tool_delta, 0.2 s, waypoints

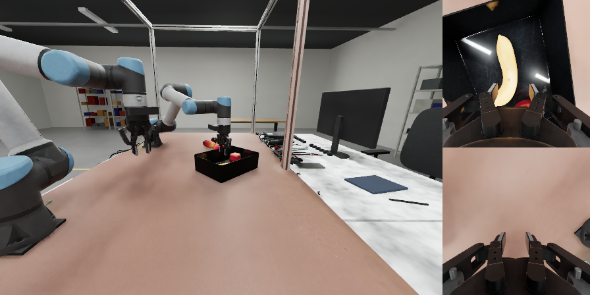R -293 178 617, 0 100 0, -73 0 -68, 35. L 16 286 966, 0 100 1, -45 -1 89, 54. Camera 400, 0 26 96, 100 -1 0

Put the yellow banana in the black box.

R500500500 L510522431501500500501
